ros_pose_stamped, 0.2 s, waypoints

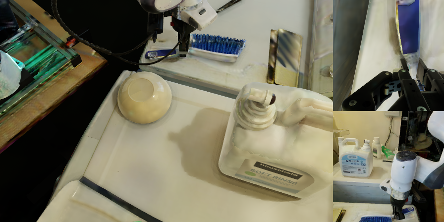R 385 462 22, 1 0 -100, -64 77 -1, 19. Camera 729 2 715, -30 33 -89, 75 67 0
pose: {position: {x: 0.3854, y: 0.4621, z: 0.0219}, orientation: {x: -0.339, y: 0.941, z: -0.002, w: 0.004}}
gripper: {position: 0.0191}

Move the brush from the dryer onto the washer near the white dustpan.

pose: {position: {x: 0.3842, y: 0.4616, z: 0.0505}, orientation: {x: -0.340, y: 0.940, z: -0.001, w: 0.001}}
gripper: {position: 0.0005}
